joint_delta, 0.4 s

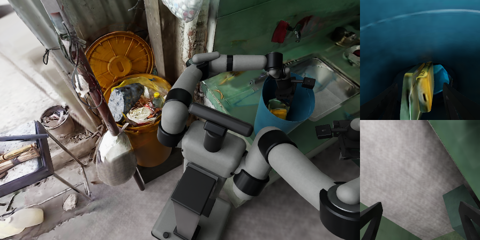R joints -56 143 -38 -134 17 -31 -73, 273 -392 303, 5 -10 -99, 94 33 1, 90. L joints -78 7 -56 -89 45 59 -39, 477 -203 230, 3 -55 -84, -100 -3 -2, 52. Torso joints 709. Base. Camera -293 -62 991, 49 27 -83, 47 -88 -1

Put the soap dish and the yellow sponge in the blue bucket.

R500500500500500500500501 L460515607491544548476501
